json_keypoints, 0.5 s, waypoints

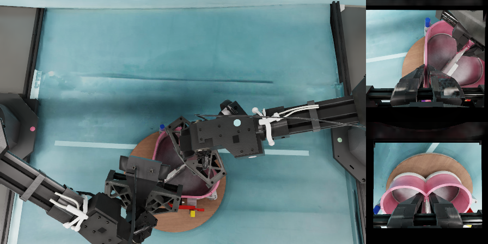R -59 -14 78, 0 -1 -100, -79 -62 0, 8. L -86 78 91, 70 -13 -71, -18 -98 0, 3. Camera -184 37 815, 27 -3 -96, 2 -100 4
{"right": {"points": [-59.3, -13.1, 197.5, -47.7, -5.4, 77.5, -70.0, -22.9, 77.6]}, "left": {"points": [-170.1, 93.8, 176.0, -88.6, 67.3, 91.3, -84.4, 89.7, 91.3]}}

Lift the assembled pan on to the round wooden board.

{"right": {"points": [-69.7, -12.2, 184.6, -61.9, -6.1, 64.6, -77.6, -18.5, 64.6]}, "left": {"points": [-180.2, 98.2, 160.6, -99.1, 72.3, 75.4, -95.2, 91.9, 75.5]}}
